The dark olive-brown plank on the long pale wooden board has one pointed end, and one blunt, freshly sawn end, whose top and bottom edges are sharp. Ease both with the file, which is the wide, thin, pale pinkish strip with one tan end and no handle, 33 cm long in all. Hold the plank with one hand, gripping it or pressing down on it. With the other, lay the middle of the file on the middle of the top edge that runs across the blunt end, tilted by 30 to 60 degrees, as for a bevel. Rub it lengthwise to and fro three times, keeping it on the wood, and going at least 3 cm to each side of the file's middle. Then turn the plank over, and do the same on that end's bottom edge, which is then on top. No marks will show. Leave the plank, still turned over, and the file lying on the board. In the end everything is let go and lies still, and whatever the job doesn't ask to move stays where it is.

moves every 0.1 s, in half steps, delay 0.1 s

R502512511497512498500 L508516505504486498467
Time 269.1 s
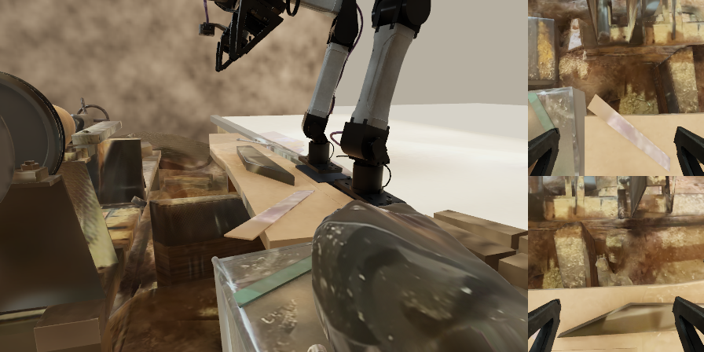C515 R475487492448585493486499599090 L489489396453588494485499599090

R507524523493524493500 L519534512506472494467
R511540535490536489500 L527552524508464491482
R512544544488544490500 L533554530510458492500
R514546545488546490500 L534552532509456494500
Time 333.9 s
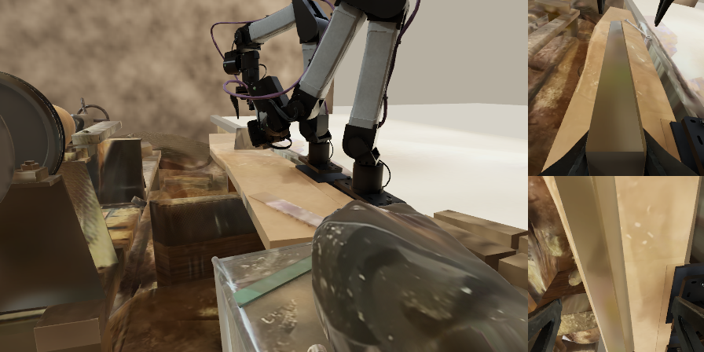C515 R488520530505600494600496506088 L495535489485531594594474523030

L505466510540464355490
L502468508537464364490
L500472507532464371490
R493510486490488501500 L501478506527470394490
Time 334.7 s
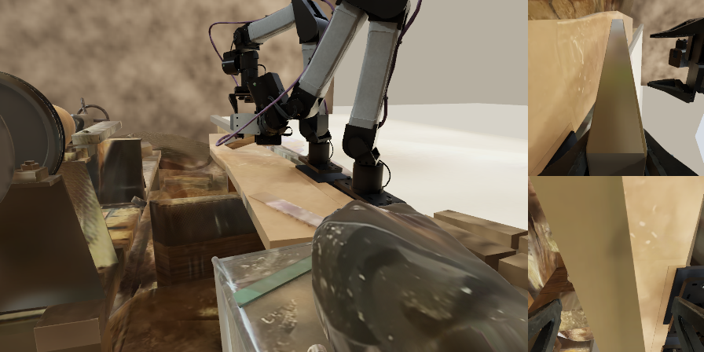C515 R487520529504600492599497513088 L500533490486522597501402522030

R489530472481478497500 L503496502
R493528474481482497500 L503496502
R493528474482482498500 L504496500498500506490
R493528474481482497500 L504496500499502509490
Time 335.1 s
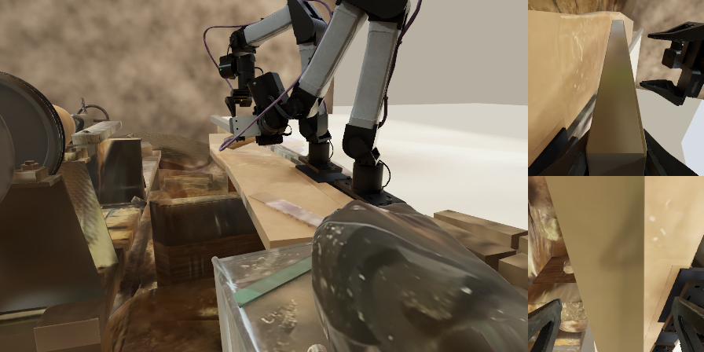C515 R485522526505599488598498522088 L500533491485521597493402520030

R494530472482484495500 L504496500499502509490
R496526476483488496500 L504498500499502509490
R500522481486490496500 L504498500499502509490
R502520485488494497500 L504498500500502507490
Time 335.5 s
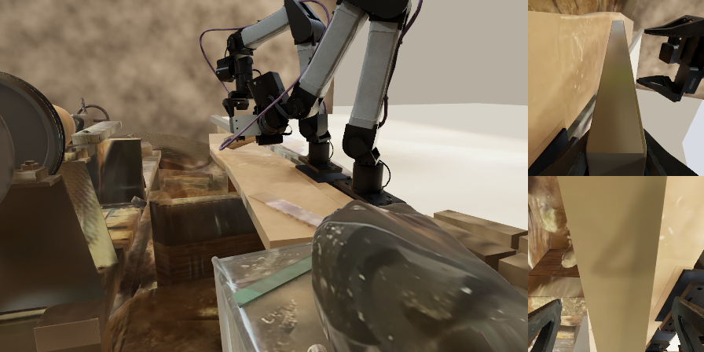C515 R484523525506599485596499527088 L500532491484521596494402521030

R504520486489494495500
R502520485489496495500
R505520484487496494500
R504518486489498495500
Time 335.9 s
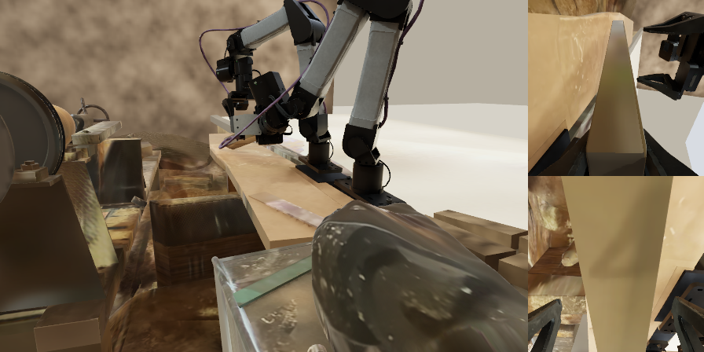C515 R484524524506598483596499529088 L500533491484522596496402521030

R505512489493498496500
R502504494
hold
hold
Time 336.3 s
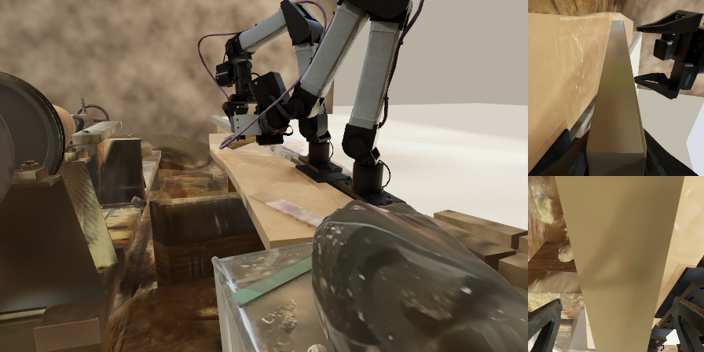C515 R485526523508598480595499530088 L500533491484521596497402521030

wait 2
R506500494489498495500
R511500490478494493500
R512498489477494492500
R507496497480496494500
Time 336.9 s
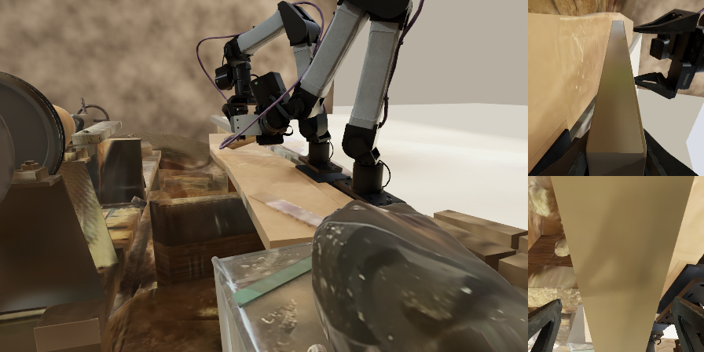C515 R485527522511596474595498532088 L500533491484521596497402521030

R502496504485500498500
R501496506488500500500
R501502506493502500500
R500504504
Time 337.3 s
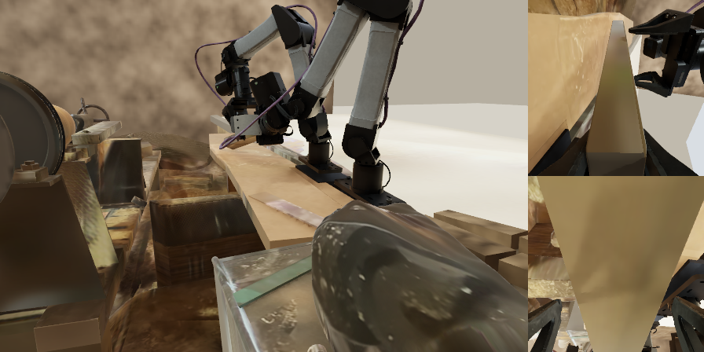C515 R485528522514593467594498534088 L500533491484521596497402521030

R500504504
R500510504
R501514503
R501514503
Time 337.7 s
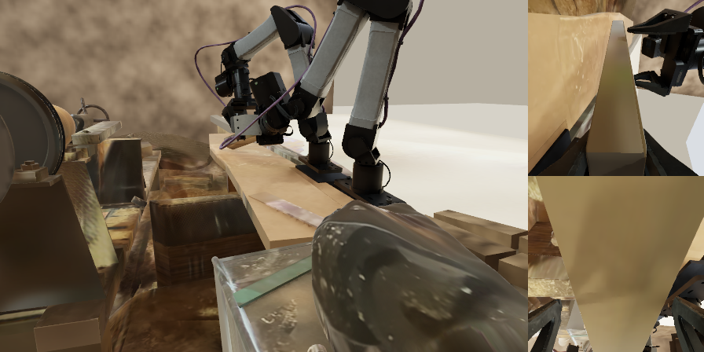C515 R485529522514593466594498534088 L500533491484521596496402521030

R503514499
R503516499
R504516498
R502514497500504500500
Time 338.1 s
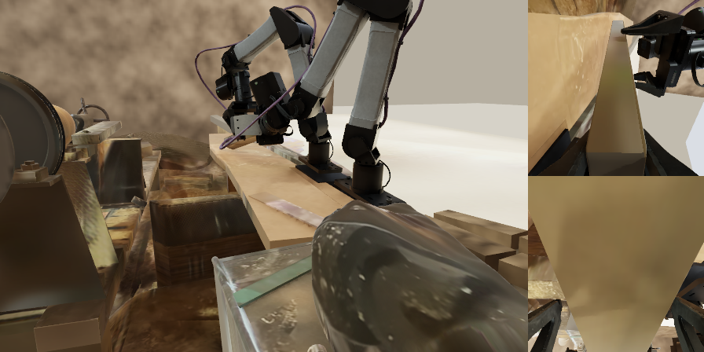C515 R486531521514593466594498534088 L500533491484521596496402521030

R499514497
R501512498
R502514497
R502514494
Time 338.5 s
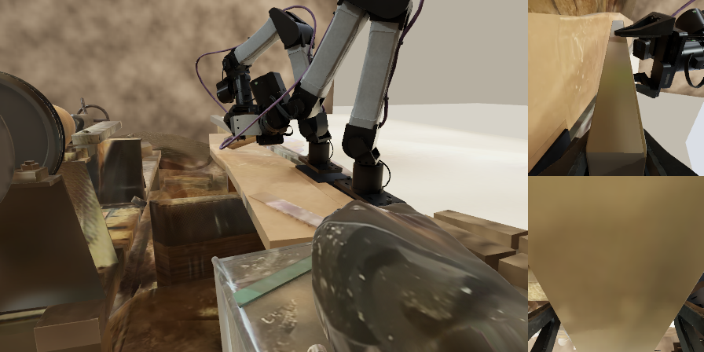C515 R487534520515593465594498534088 L500533491484521596496402521030

R502512494
R497506498
R496500500
R494496501
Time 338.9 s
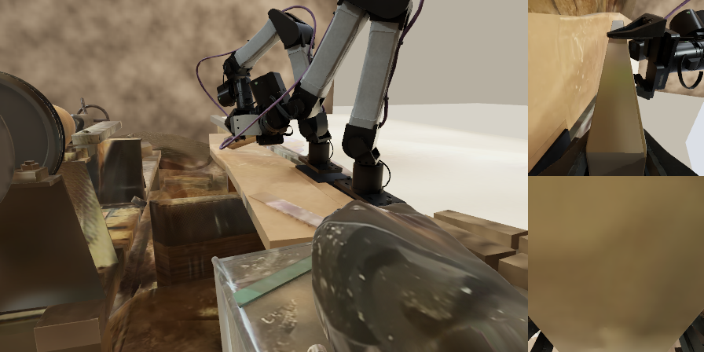C515 R487536520515592465594498534088 L500533491484521596496402521030

R497496501
R498496499
R498494499
R500494500
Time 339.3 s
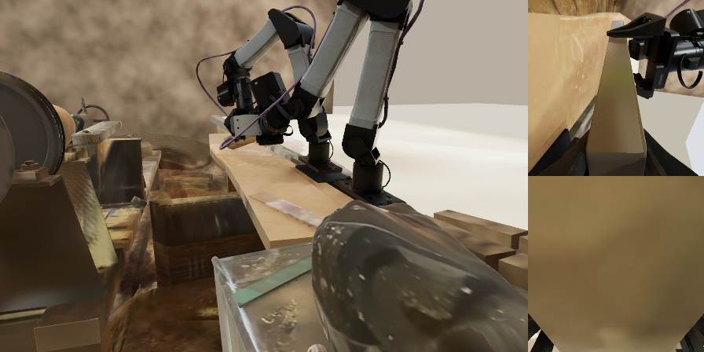C515 R487536520514593465594498533088 L500533491484521596496402521030

R500494500
R499494502
R499496502
hold
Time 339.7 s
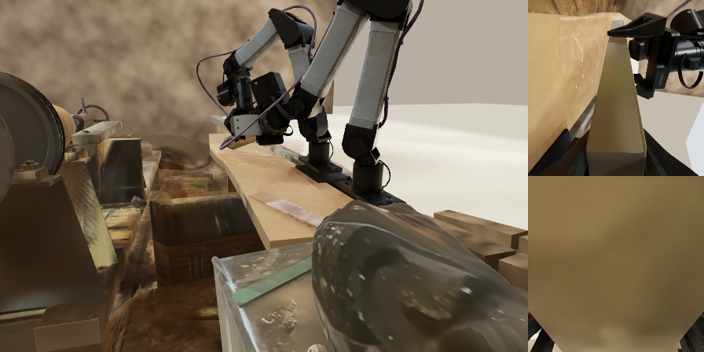C515 R487536520514593465595498532088 L500533491484521596496402521030

hold
hold
hold
R500500500498500499460
R500498500498500499460
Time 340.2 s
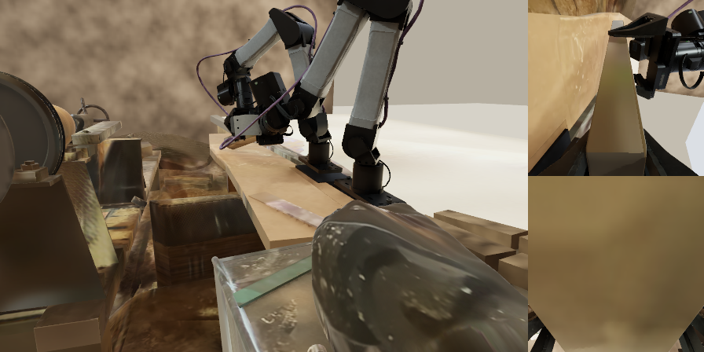C515 R487536520514593465595498532081 L500533491484521596496402521030

R500498500498500499460
R500500500498500499460
R500498500498500499460
hold
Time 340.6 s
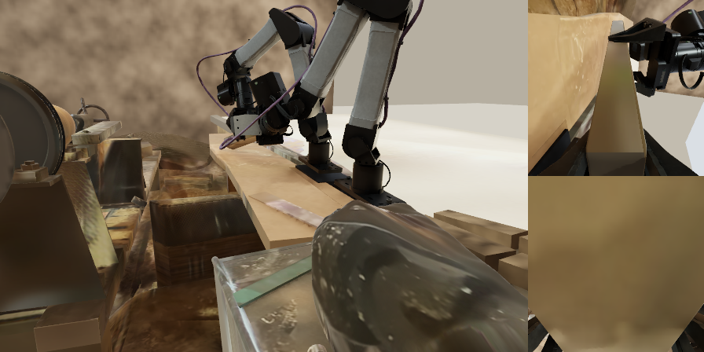C515 R487536520514593465595498532074 L500533491484521596496402521030

hold
L499498502499500502540
L499498502499500502540
L502504501498500496528
R502494497 L513528499494500484500
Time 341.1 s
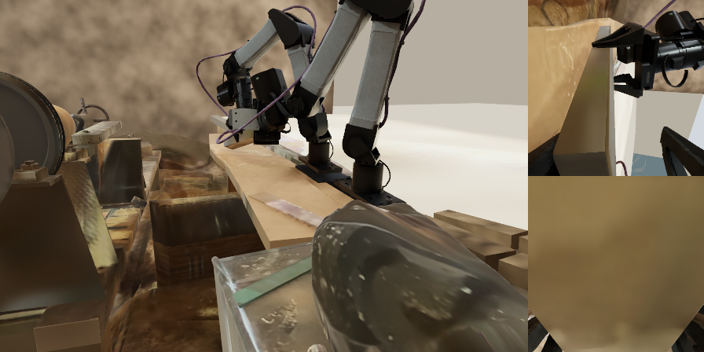C515 R486536520514593466595498532074 L498529491482517597503402518069

R502494497 L510528499494500484500
R502494497 L511528498494500484500
R502494497 L511528498493500486500
R502494497 L522528481490504482500
R501494498 L534528462490508479500
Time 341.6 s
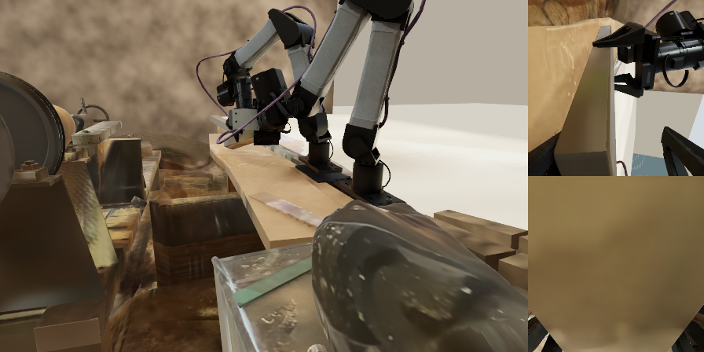C515 R486536520514593466595498532074 L499530491482518597502402519070

R501494498 L546522439490514482487
R501494498 L556522424491518485487
R502496497 L555526443492518483492
R502496497 L568530446486526489500
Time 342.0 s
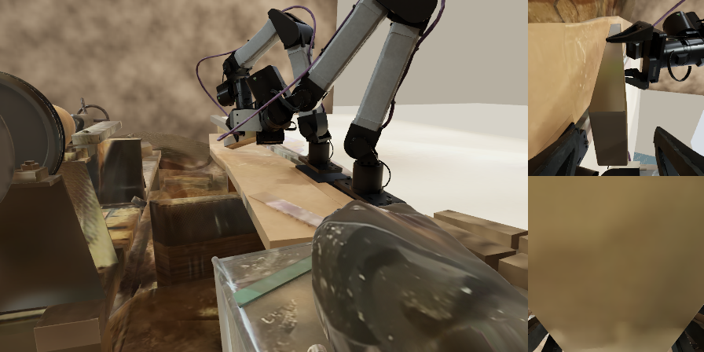C515 R486536520514593465595498532074 L501530481484523596499403523057

R502496497 L573530445480532494500
R502496497 L569524444481532500500
R502496497 L570520435478534505500
R502496497 L576520430472540506500
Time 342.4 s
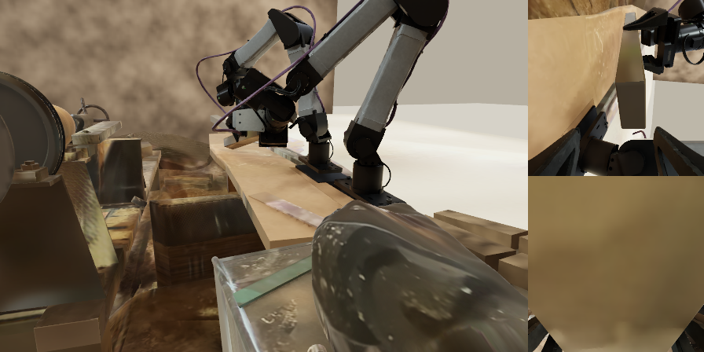C515 R486536520514593465595498532074 L504532471491533594506406533057

R502498497 L568518420470542507500
R501498498 L566514416466544509500
L568518413462546507500
L570520412463546502500
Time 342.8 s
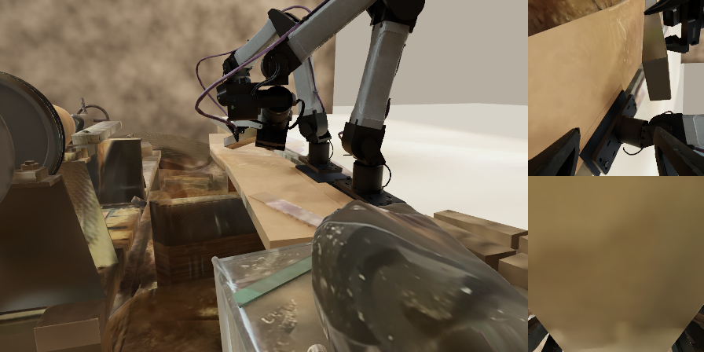C515 R486536520514593465595498532074 L505534457498548588522415547057

L565514442474536496500
L563514443475536494500
L560514436473536494500
L548510450481526493500
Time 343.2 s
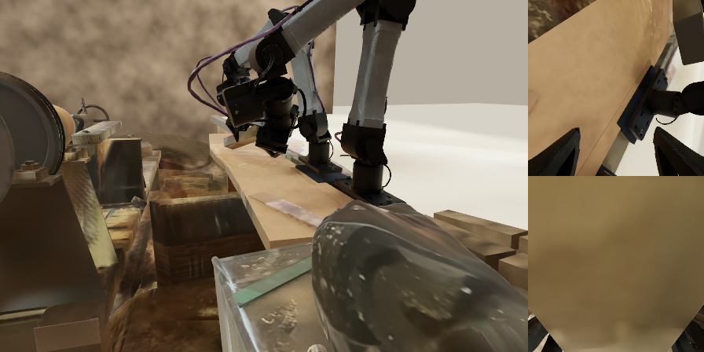C515 R486536520514593465595497532074 L508537445506563577537427557057

L549510441478528493500
L554512437477530492500
L548508450483524489500
L549510446479526492500
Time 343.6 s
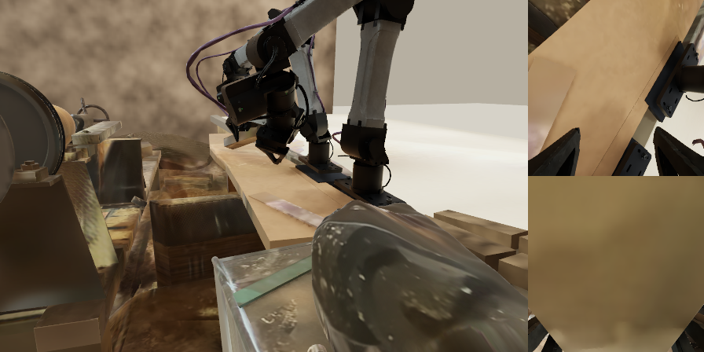C515 R486536520514593465595497532074 L509539434509575566548439563057

L552512441477530492500
L547506452482524491500
L547506445479526492500
L550508440477530495500
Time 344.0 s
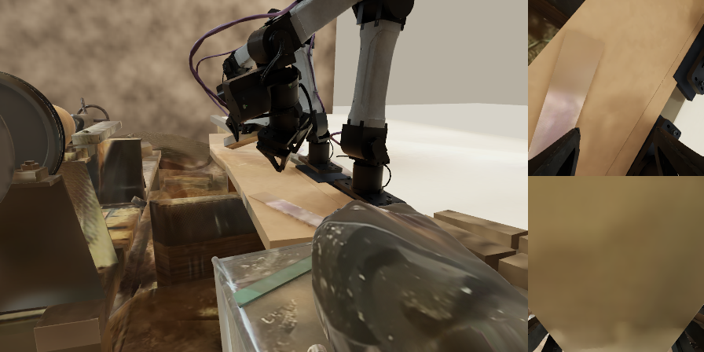C515 R486536520514593465595497532074 L511541423512584553557450565057

L546504454483524494500
L543504447481526497500
L542506439476530501500
L537504453481524500500
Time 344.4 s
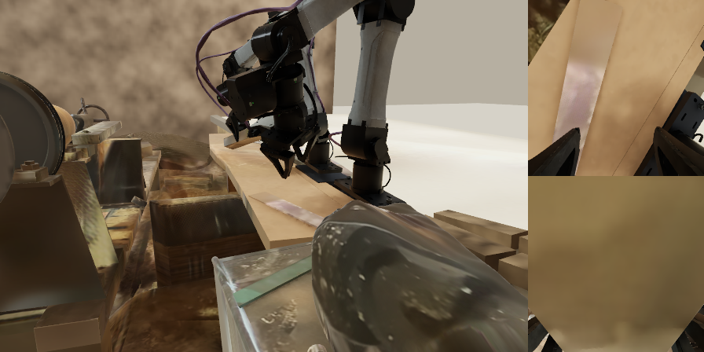C515 R486536520514593465595497532074 L514543414515590540566461564057

L537506445478526500500
L540510440476530501500
L540510457482524498500
L545514453479526499500
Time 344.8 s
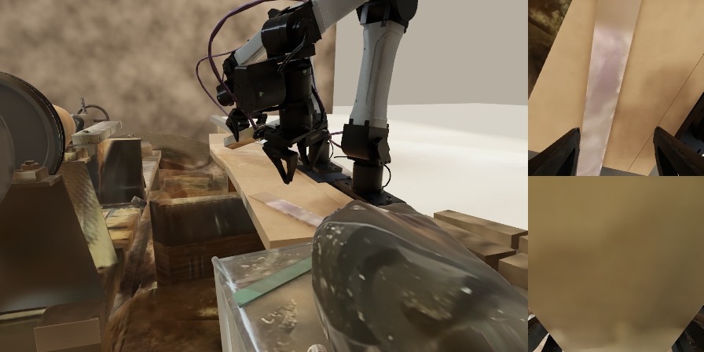C515 R486536520514593465595497532074 L515543402511596524575476562057

L548518447478528498500
L546516458483522496500
L544520457482522498500
L541522462485524498500
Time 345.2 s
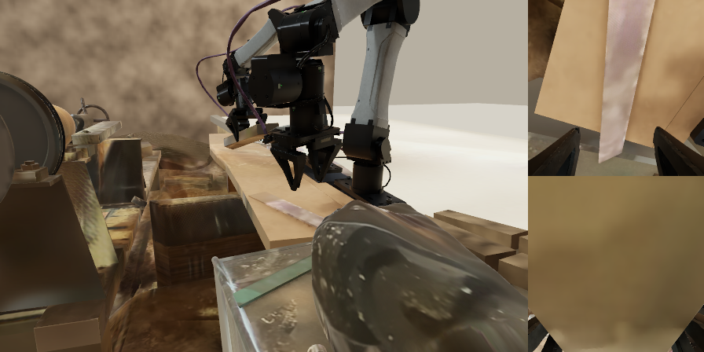C515 R486536520514593465595497532074 L517544392508599508582489556057

L543526463485522498500
L535520479490518496500
L528526494497514493500
L526532504503508492500
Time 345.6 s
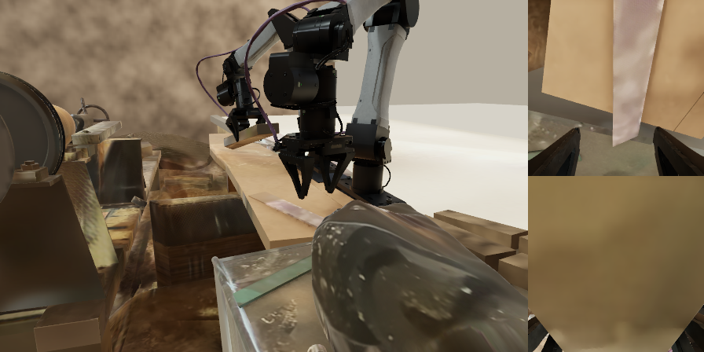C515 R487536520514593465595497532074 L519545384505600496587498550057

L529538511505504492500
L529538514508502491500
L528536516508502491500
L525532516508502491500
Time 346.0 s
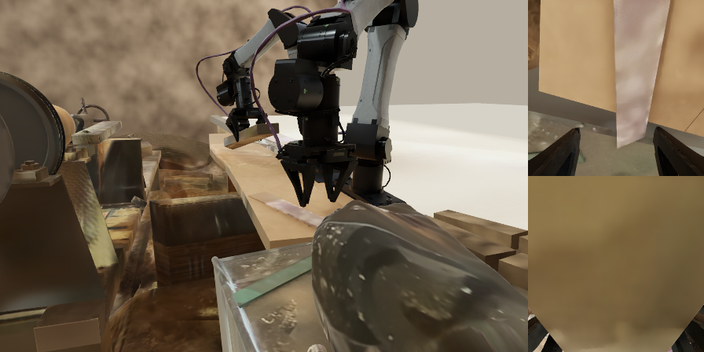C515 R487536520514593465595497532074 L520548382503600493588500547057

L527534517509500489500
L528534520511500490500
L529532521512500489500
L527526524512500489500
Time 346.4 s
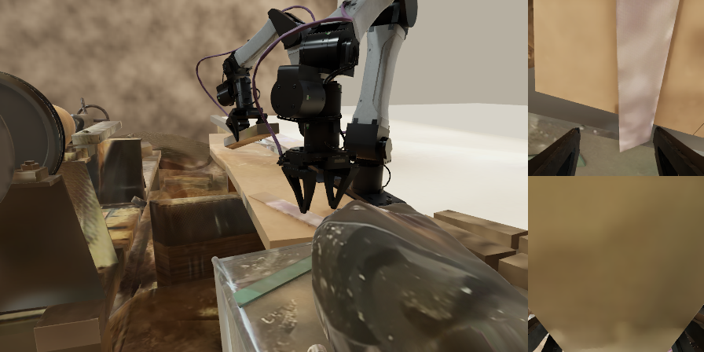C515 R487536520514593465595497532074 L520551381503600491588502547057

L526522526512498489500
L526520526512498489500
L527518529515498488500
L527518529515498488500
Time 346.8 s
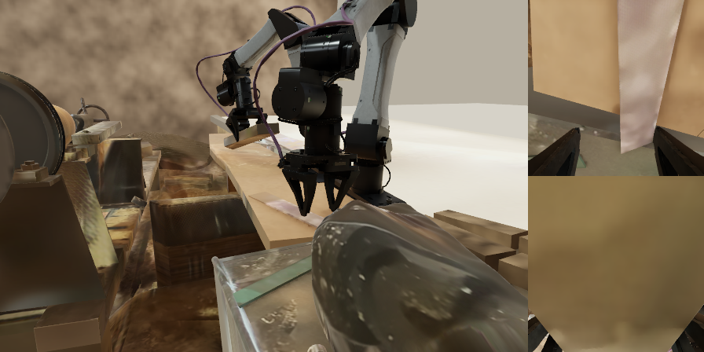C515 R487536520514593465595497532074 L520551380502599490589503546057

L528518530515498488500
L527516529514498490500
L521510523510498492500
L512504515506500494500
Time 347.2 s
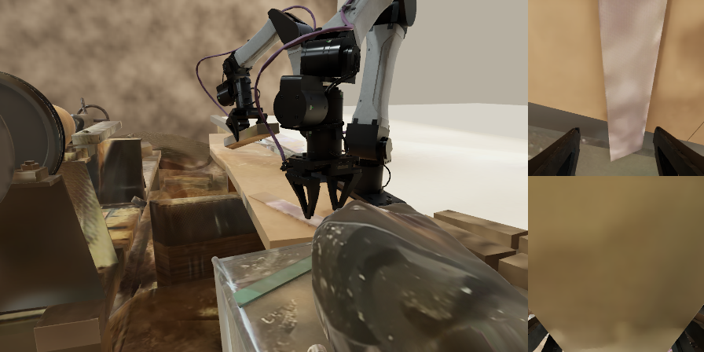C515 R487536520514593465595497532074 L523554383506600494588498547057

L505500508
L501500503
hold
hold
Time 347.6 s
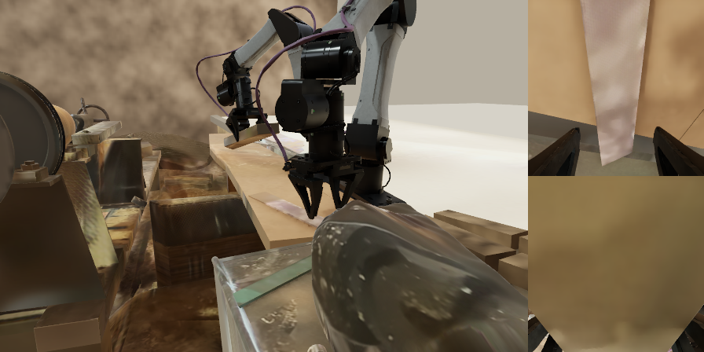C515 R487536520514593465595497532074 L524554384508600497588495547057

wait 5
L498502492
L499506487498502503500
L499506487
L498508485495502504500
L499512487
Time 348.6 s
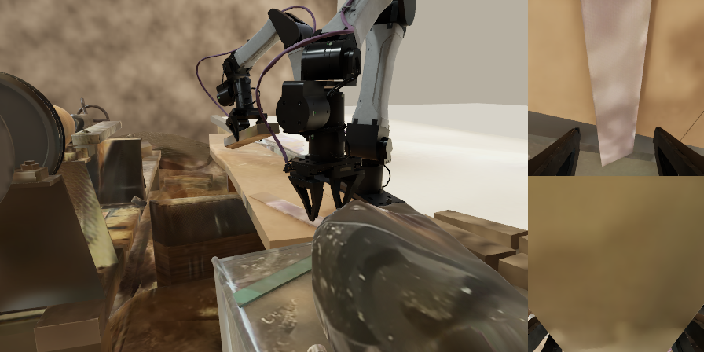C515 R487536520514593465595497532074 L524555383508600496588495547057

L499514490
L500516493
L500516493
L500520493
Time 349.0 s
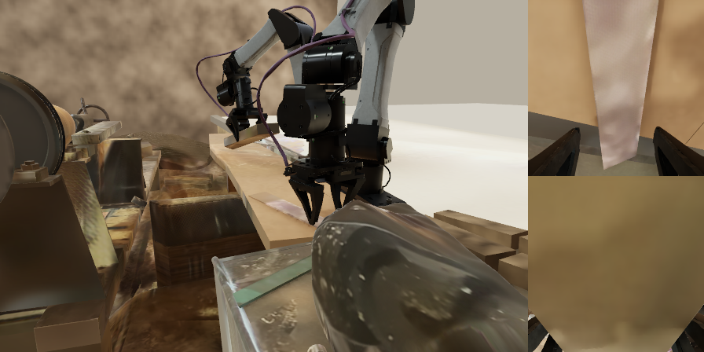C515 R487536520514593465595497532074 L524556383507600496588496547057

L500520493
L500522493
L498520492
L498520492
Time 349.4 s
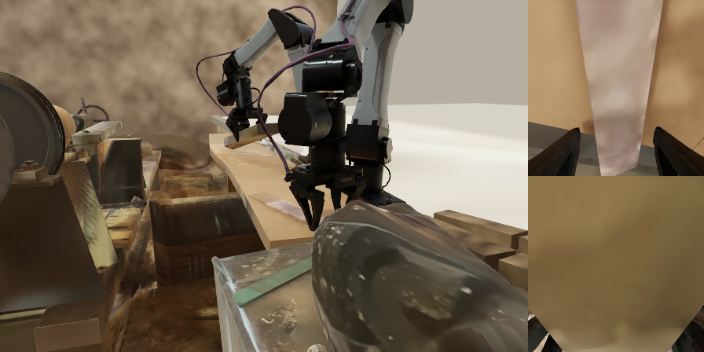C515 R487536520514593465595497532074 L524559382508600496588495547057

L498520492
L498520492
L500500500500500500500
L500500500
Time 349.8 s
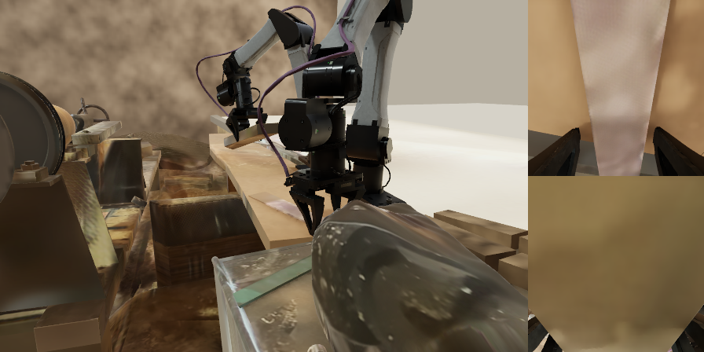C515 R487536520514593465595497532074 L524561382507600496588495546057

L500498500
hold
L499498497499500502460
L499498497499500502460
L499498497499500502462
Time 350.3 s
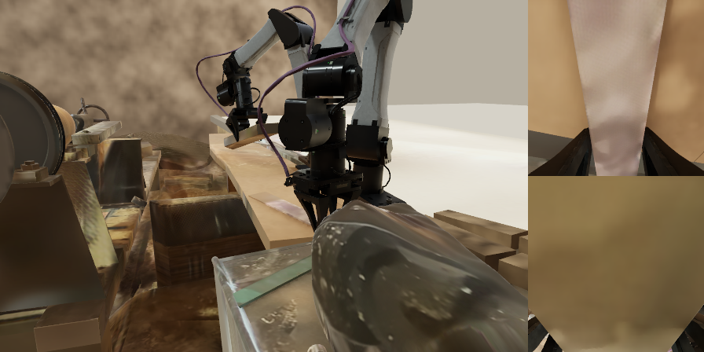C515 R487536520514593465595497532074 L524561382508600496588495546037

L499498497499500502464
L499498497499500502464
L499498497499500502464
L497498498
L497498498
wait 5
L503486507503500499490
L507470514505500496490
L501448539518502497490
